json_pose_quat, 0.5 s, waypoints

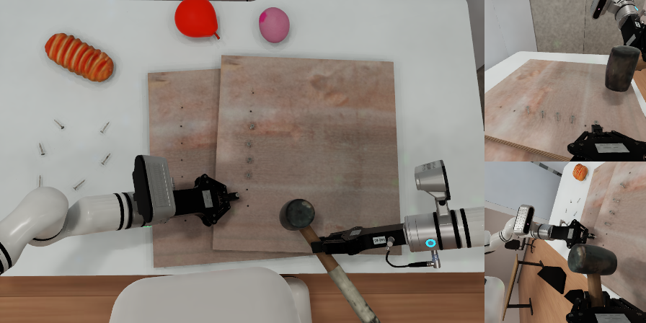R 172 -166 121, -9 89 -45, 30 -41 -86, 24. L 262 -22 59, 17 -84 -51, -98 -20 1, 1. Camera 144 -11 881, 22 -3 -98, -2 -100 3
{"right": {"position": [0.172, -0.166, 0.121], "rotation": [0.523, -0.838, -0.152, -0.041], "gripper": 0.024}, "left": {"position": [0.262, -0.022, 0.059], "rotation": [0.314, 0.675, -0.550, 0.379], "gripper": 0.001}}

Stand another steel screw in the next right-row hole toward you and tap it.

{"right": {"rotation": [0.523, -0.838, -0.152, -0.040], "gripper": 0.000}, "left": {"position": [0.271, -0.030, 0.057], "rotation": [0.314, 0.675, -0.550, 0.377], "gripper": 0.000}}
